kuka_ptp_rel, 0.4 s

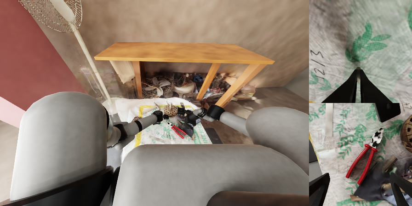R joints -1 68 -25 -138 1 45 -49, 399 -153 165, 11 40 -91, 97 -26 0, 89. L joints -18 12 -54 -77 -43 53 -51, 487 45 20, 15 2 -99, -98 -14 -15, 5. Torso joints 334. Base. Camera 63 60 717, 69 -1 -72, 0 -100 1

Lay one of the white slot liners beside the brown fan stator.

L: PTP_REL {A1 0.45, A2 -0.81, A3 0.60, A4 1.53, A5 -0.27, A6 -0.94, A7 0.54}
L: GRIP(1.5)
